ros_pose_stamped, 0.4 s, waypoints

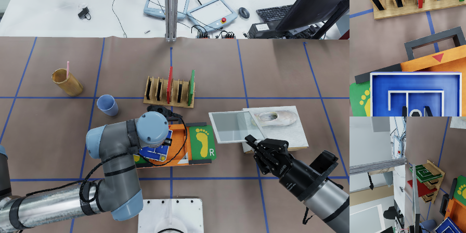R 298 -229 337, 75 53 -39, -45 -2 -89, 6. L 348 66 119, 11 9 -99, -22 -97 -12, 29. Camera 191 -3 820, 35 -2 -94, -2 -100 2
right_pose: {position: {x: 0.2976, y: -0.2292, z: 0.3367}, orientation: {x: -0.687, y: 0.471, z: -0.192, w: 0.520}}
right_gripper: {position: 0.0060}
left_pose: {position: {x: 0.3477, y: 0.0665, z: 0.1188}, orientation: {x: -0.991, y: 0.115, z: -0.050, w: 0.053}}
left_gripper: {position: 0.0290}

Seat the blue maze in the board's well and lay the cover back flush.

right_pose: {position: {x: 0.2975, y: -0.2292, z: 0.3367}, orientation: {x: -0.687, y: 0.471, z: -0.192, w: 0.519}}
right_gripper: {position: 0.0002}
left_pose: {position: {x: 0.3518, y: 0.0026, z: 0.1205}, orientation: {x: -0.996, y: -0.028, z: -0.059, w: 0.065}}
left_gripper: {position: 0.0004}
